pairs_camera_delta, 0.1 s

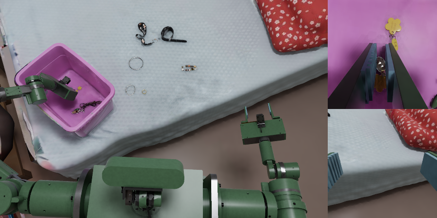R 379 -1 1164, 5 -76 65, 95 -16 -26, 86. L -428 -85 1321, 17 7 98, 85 50 -18, 10. Camera 1237, 2 -36 -93

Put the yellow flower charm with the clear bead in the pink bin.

R: position x=+0 y=+0 z=+0 rotation rx=+0.0 ry=+0.0 rz=+0.0 | L: position x=+0 y=+2 z=+3 rotation rx=-0.2 ry=+0.0 rz=-0.2 grip=-5
